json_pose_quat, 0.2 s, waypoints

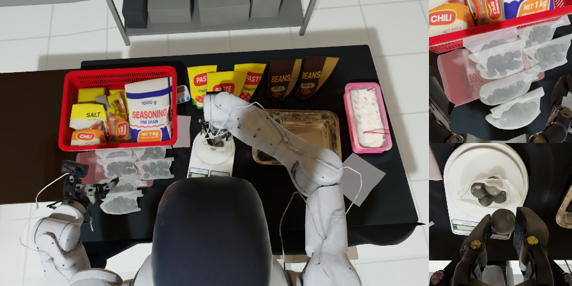R 493 -53 127, 6 -1 -100, 0 -100 1, 27. L 355 349 195, 79 -22 -57, -25 -97 3, 120. Camera 75 -24 1262, 32 0 -95, -5 -100 -2
{"right": {"position": [0.493, -0.053, 0.127], "rotation": [0.003, 1.000, 0.000, 0.029], "gripper": 0.027}, "left": {"position": [0.355, 0.349, 0.195], "rotation": [0.071, 0.878, -0.106, 0.461], "gripper": 0.120}}

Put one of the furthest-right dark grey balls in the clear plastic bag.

{"right": {"position": [0.495, -0.055, 0.120], "rotation": [0.004, 1.000, -0.001, 0.029], "gripper": 0.025}}
